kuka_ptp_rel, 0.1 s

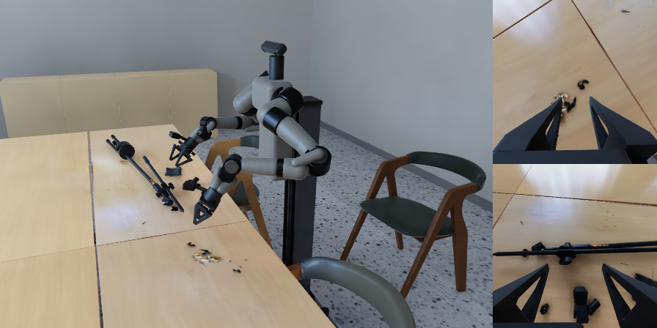R joints 43 53 34 -149 59 49 11, 412 -280 154, 73 9 -68, 13 -99 1, 89. L joints 24 65 12 -143 48 59 1, 423 255 119, 50 -16 -85, -45 -89 -10, 45. Torso joints 690. Base. Camera 700 1618 832, -30 -89 -34, -95 32 0

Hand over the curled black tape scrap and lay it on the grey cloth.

R: GRIP(89.2)
L: PTP_REL {A1 -5.17, A2 0.49, A3 -6.83, A4 2.07, A5 -3.79, A6 1.14, A7 -2.22}
L: GRIP(46.4)
